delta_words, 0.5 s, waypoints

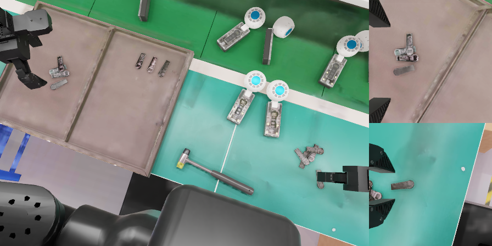R 391 786 -11, 0 100 1, -100 0 7, 45. L -408 755 298, 0 100 0, 21 0 -98, 108. Camera 862, -1 98 18, 100 1 0

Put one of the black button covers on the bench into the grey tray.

R right 1 down 39 near 8 ccw 8 close 2 L right 0 tipaway 0
